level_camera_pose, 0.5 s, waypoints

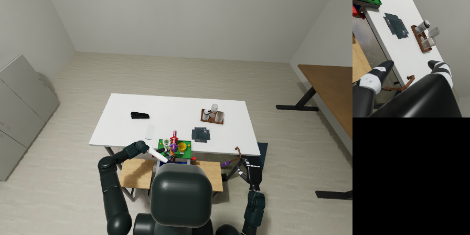R 421 929 394, -31 38 87, 48 -73 49, 51, tips 10 62 189, 26 129 188, 7 87 132, -14 98 127, -34 112 121. L -4 1025 497, 78 41 47, 41 22 -88, 37, tips 10 97 186, 0 140 196, 15 94 146, 37 102 140, 57 114 132. Camera 1134, 2 78 62, 100 -2 0
R605732349469538587548427549051t500500500i500500500m500500500r500500500l500500500 L499756374578541547541522412037t500500500i500500500m500500500r500500500l500500500

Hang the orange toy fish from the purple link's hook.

R605733349469539587548427549054t500501500i500499500 L502760375577542548542523412020
